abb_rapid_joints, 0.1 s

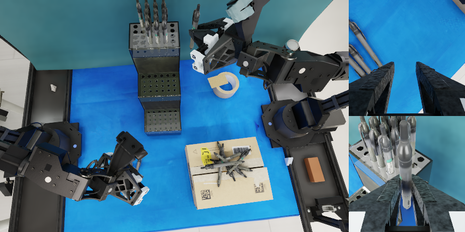R joints 0 -16 7 -63 56 69, 159 -63 419, 73 61 -31, 63 -77 -3, 8. L joints -29 -9 23 15 58 -81, -138 126 194, 5 -37 -93, -71 -67 24, 22. Camera -146 18 779, 29 -3 -96, -11 -99 0
T_ROB_R: MoveAbsJ [-0.1,-15.9,7.1,-63.2,55.9,68.7], vmax, fine, tool0;
T_ROB_R: g_MoveTo 7.5;
T_ROB_L: MoveAbsJ [-29.2,-8.9,23.4,15.1,57.8,-80.6], vmax, fine, tool0;
T_ROB_L: g_MoveTo 21.9;

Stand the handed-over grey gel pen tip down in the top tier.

T_ROB_R: MoveAbsJ [-4.9,-15.1,3.7,-57.1,52.3,60.9], vmax, fine, tool0;
T_ROB_R: g_MoveTo 0.0;
T_ROB_L: MoveAbsJ [-32.4,-5.2,25.3,17.0,59.5,-89.3], vmax, fine, tool0;
T_ROB_L: g_MoveTo 22.8;
